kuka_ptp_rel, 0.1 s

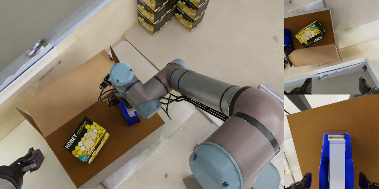R joints 106 -68 114 -136 -90 20, 491 -36 440, 0 0 -100, 14 99 0, 87. L joints 73 -127 111 -103 -81 -15, 375 317 859, 51 -3 -86, 5 100 0, 88. Camera 167 73 1574, 27 -15 -95, -49 -87 0

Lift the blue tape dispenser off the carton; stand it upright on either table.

R: PTP_REL {A1 0.04, A2 0.01, A3 -0.04, A4 -0.08, A5 0.07, A6 0.04}
R: GRIP(46.9)
